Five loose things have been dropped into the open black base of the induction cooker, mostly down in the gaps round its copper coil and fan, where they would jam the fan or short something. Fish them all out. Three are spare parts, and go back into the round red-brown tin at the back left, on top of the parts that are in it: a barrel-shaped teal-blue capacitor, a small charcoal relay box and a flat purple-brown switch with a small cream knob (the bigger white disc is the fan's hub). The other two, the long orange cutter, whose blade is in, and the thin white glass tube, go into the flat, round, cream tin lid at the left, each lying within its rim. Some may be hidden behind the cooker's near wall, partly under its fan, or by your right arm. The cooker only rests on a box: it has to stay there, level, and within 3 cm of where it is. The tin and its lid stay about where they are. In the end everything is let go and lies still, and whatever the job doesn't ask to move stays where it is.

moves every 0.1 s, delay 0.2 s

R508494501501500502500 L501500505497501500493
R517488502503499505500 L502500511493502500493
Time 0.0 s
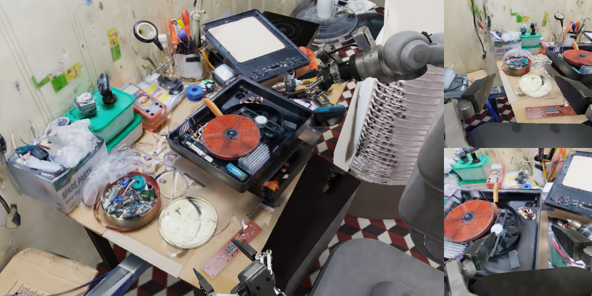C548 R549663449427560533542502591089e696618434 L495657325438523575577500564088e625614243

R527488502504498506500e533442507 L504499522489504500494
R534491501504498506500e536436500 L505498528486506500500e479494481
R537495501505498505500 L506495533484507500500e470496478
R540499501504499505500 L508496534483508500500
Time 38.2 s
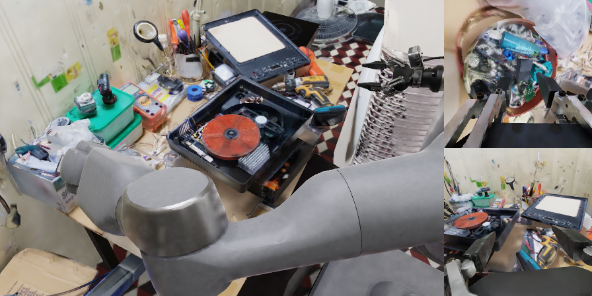C548 R595654453410522538538496592089e724582386 L441695385500590545526457587037e491583291

L519474514497506503485
L521477517496507503485
L522480517496507503488
L522480518496507504500
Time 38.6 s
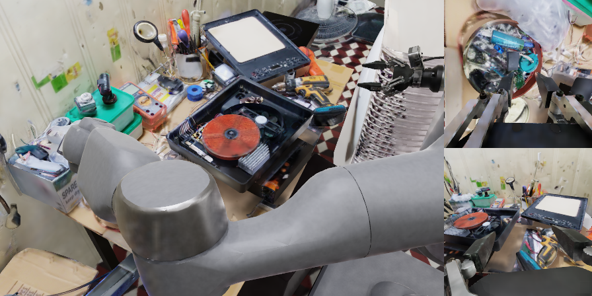C548 R595654453410522538538496592089e724582386 L446685388499592540533463587026e491578290

L523483519496507504500
L524486521496508503500
L524489521496507503500
L524490520495507503500
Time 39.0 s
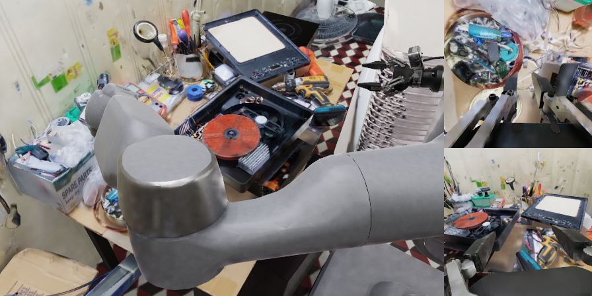C548 R595654453410522538538496592089e724582386 L455679396498594534544470585022e490573294

L525493520495508503500
L525494521496508503500
L525497520495507502500
L525497520495507502500
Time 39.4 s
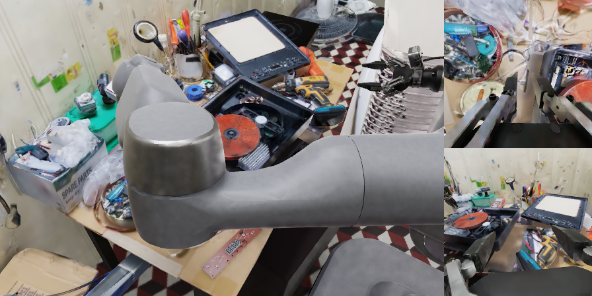C548 R595654453410522538538496592089e724582386 L465675404497596528553478582022e490570302

L522498519496506503500
L518499515497505502500
L515500512497505501500
L507500506498503501500
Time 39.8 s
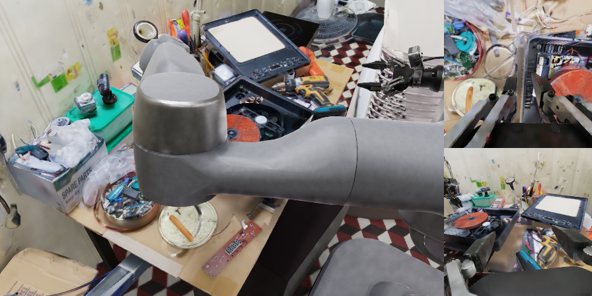C548 R595654453410522538538496592089e724582386 L474675411496597524560483578022e490568310

L504500505499501501500
L504500504498501501500
L506500506
L504500505499502501500
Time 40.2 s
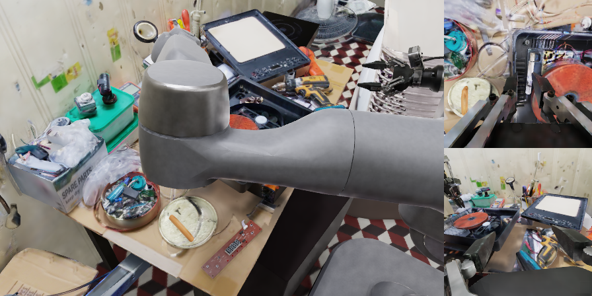C548 R595654453410522538538496592089e724582386 L478675415496598521564486576022e491568315

L503500504
L504500504499502501500
L504500504
L503500503498501501500
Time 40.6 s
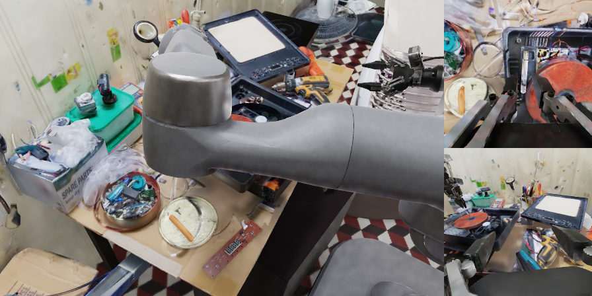C548 R595654453410522538538496592089e724582386 L481675417496598520566488574022e491568318

hold
hold
L497500499
L497500499
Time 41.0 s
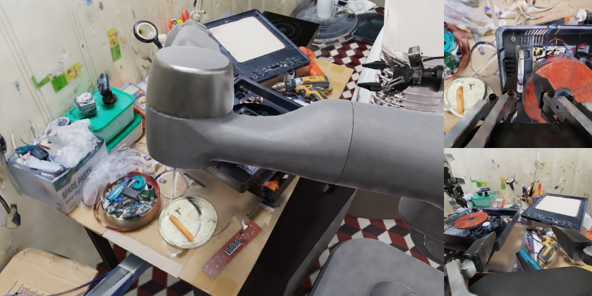C548 R595654453410522538538496592089e724582386 L482675418495598519567489574022e492567320

L498500499
hold
hold
hold
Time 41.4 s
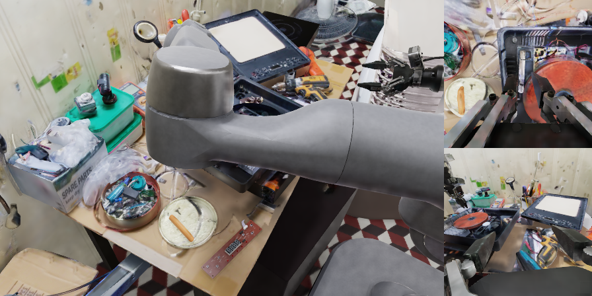C548 R595654453410522538538496592089e724582386 L482675418495598518567490574022e491568320

L499508500501501499500
L499516500502502498500
L499524500
L499527502
L500524504
L500521504
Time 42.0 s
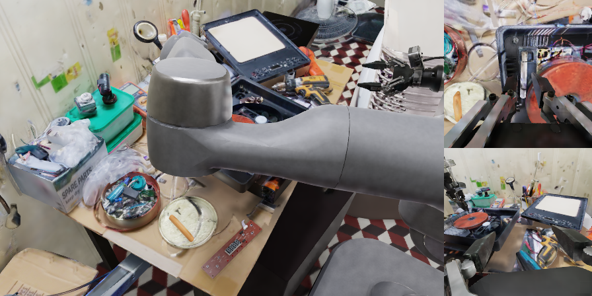C548 R595654453410522538538496592089e724582386 L481682418497598520568487572022e492572321

L500515504
L501512503
L500510503
L500510503
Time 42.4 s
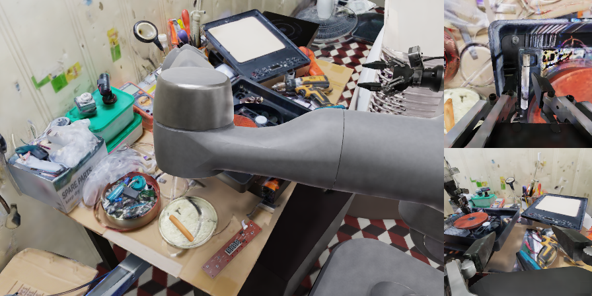C548 R595654453410522538538496592089e724582386 L481689420497598520568487572022e492576323

L500506502501500499478e501497505
L501502501501500499478e501495503
L498499500500500501487
L500500502500500500489
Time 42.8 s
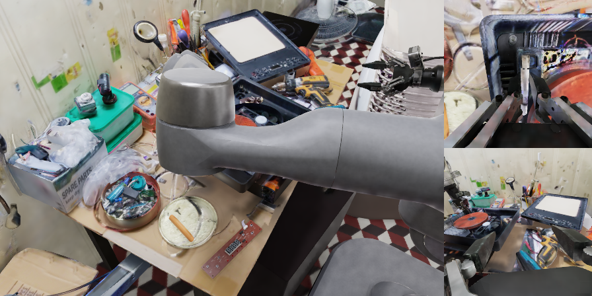C548 R595654453410522538538496592089e724582386 L481691420498598521568486572012e493576325

L502500502500500500489
L502500501500500500489
L499492498
L498484496
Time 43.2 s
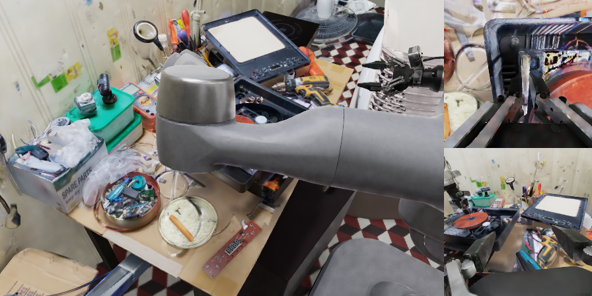C548 R595654453410522538538496592089e724582386 L481691420498598520567487573012e492575324

L496471496
L498463499
L499459502
L500461502
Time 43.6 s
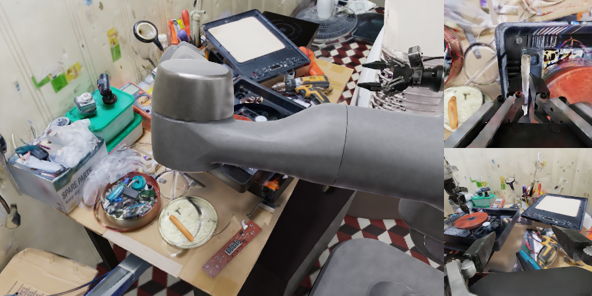C548 R595654453410522538538496592089e724582386 L480682418498598520567487573012e492570322

L501477501
L500491501
hold
hold
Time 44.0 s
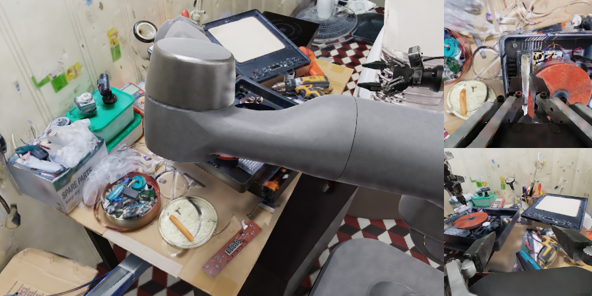C548 R595654453410522538538496592089e724582386 L480672419497598521568487572012e491565319

hold
L500500490
L499500480
L498502472
L500503469
L501507467
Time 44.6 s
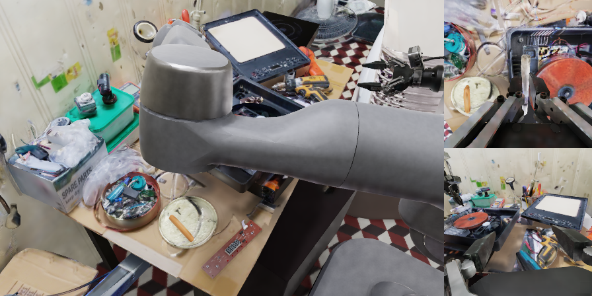C548 R595654453410522538538496592089e724582386 L479672412498598520567487573012e491564313

L501510468
L501514468
L502517470
L502521472e501499483
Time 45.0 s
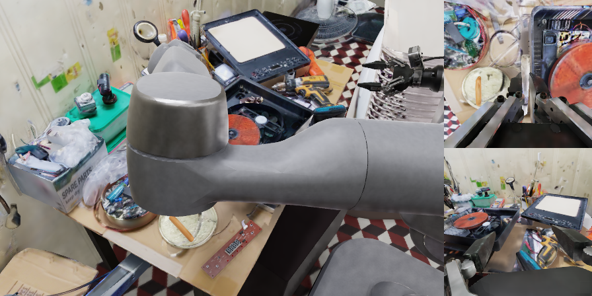C548 R595654453410522538538496592089e724582386 L478675399497598521568487573012e490564302

L502523474e501498487
L500525474
L500526475
L502528476
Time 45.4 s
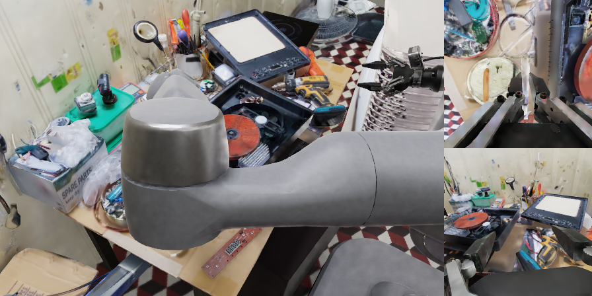C548 R595654453410522538538496592089e724582386 L478684388497598521568487572012e490565295

L501527478e501502494
L501517486e500495501
L499515489
L499515493
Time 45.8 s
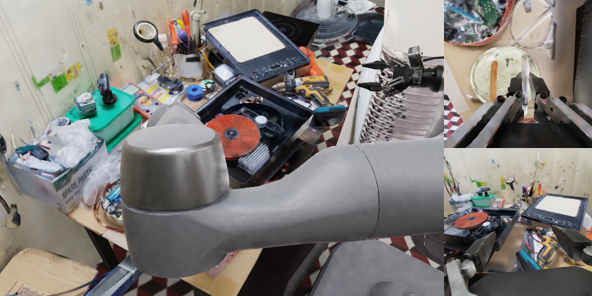C548 R595654453410522538538496592089e724582386 L478693380498598521567486573012e490568292

L500517490
L499514494
L498513498e499497511
L498512500e499495514
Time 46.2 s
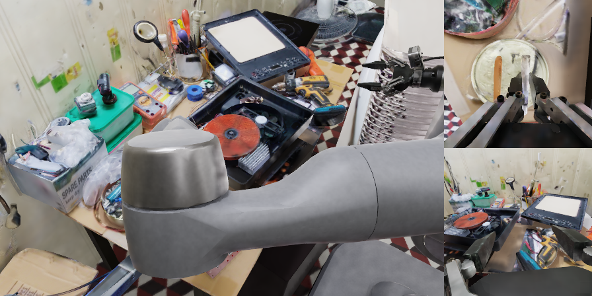C548 R595654453410522538538496592089e724582386 L478699377498598520568486572012e490568292

L497509499
L497506499
L499507500
L499508501
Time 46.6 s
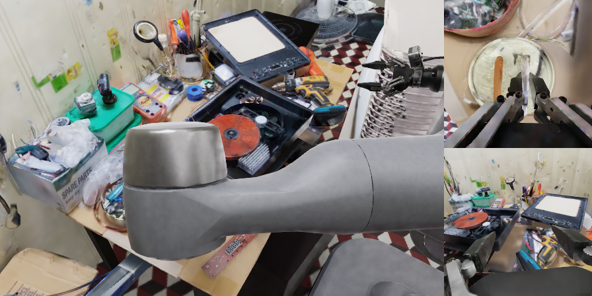C548 R595654453410522538538496592089e724582386 L478703377498598520567486573012e490568296

L499508501e499497511
L499505500500500500514e499494511
L497502499500500501514
L497500500500500501512
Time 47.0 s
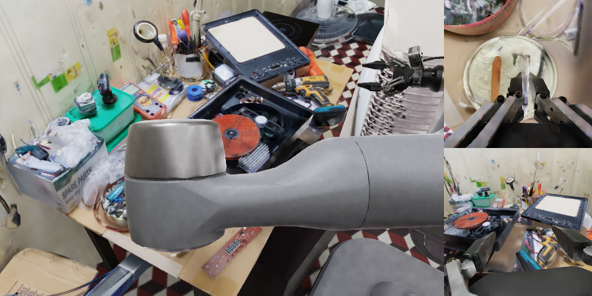C548 R595654453410522538538496592089e724582386 L479706377498598521568486572013e490569297

L499500500500500500505
hold
hold
hold
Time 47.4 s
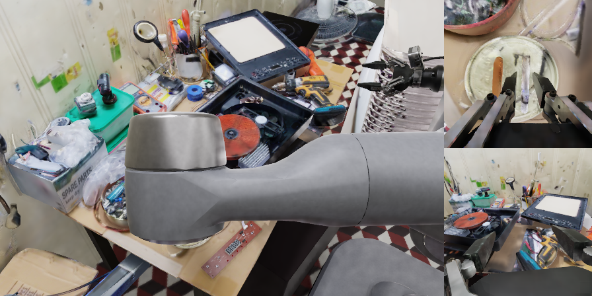C548 R595654453410522538538496592089e724582386 L478706377498598521567486573025e490567298

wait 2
L500490499
L501480497
L502467500501502501500
L505460504502504501500
L507451510504506502540
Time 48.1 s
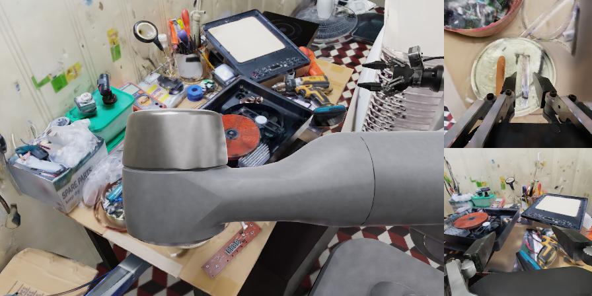C548 R595654453410522538538496592089e724582386 L478699376498598520568487572025e491563295

L509445515506508503540
L513453522506509504540
L516464526505508503535e505477504
L519479528504507503523e502483515
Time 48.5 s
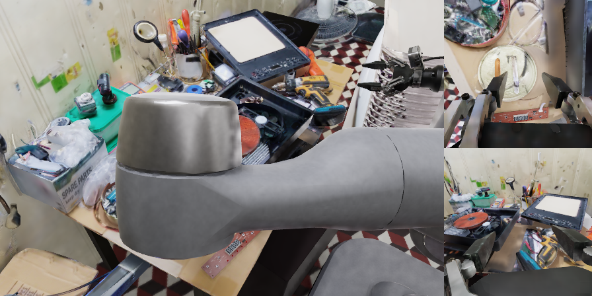C548 R595654453410522538538496592089e724582386 L480679381496596527575485564065e492554290

L518487530503506503512
L520496529502506502500
L519497532503506503500
L520500531503505503500
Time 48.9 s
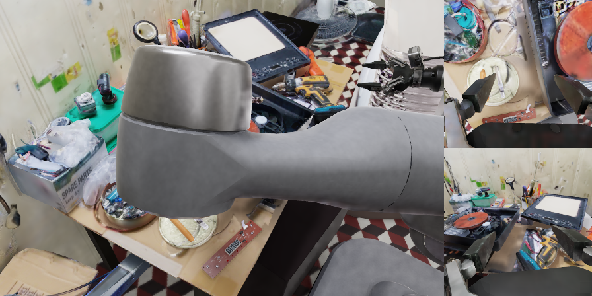C548 R595654453410522538538496592089e724582386 L487673393495595532582486556088e493549296

L521500532503505502500
L521500532503505502500
L518500532503505503500
L518499531503505503500
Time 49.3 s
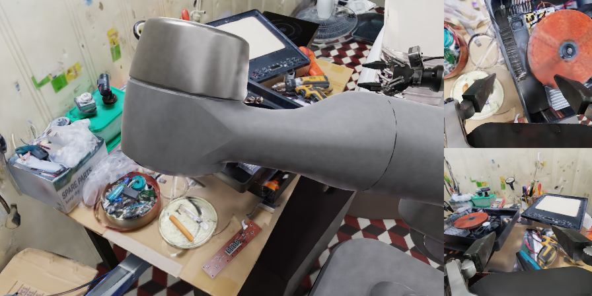C548 R595654453410522538538496592089e724582386 L494673404494593535585487550088e493549304

L518499532503505503500
L517499532503505503500
L517500532503505503500
L517499532504504503500
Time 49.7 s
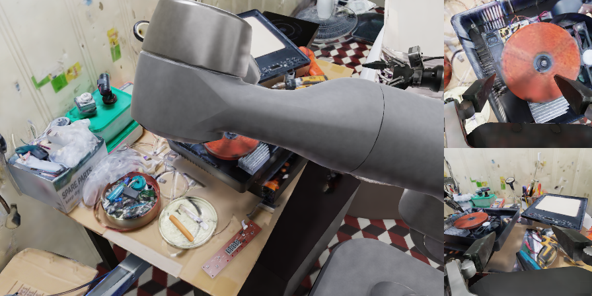C548 R595654453410522538538496592089e724582386 L503673418492591540590489542088e493551316

L518499532504504502500e501515519
L518499532503505503500e501518519
L518500532503504503500
L520499533503504502500
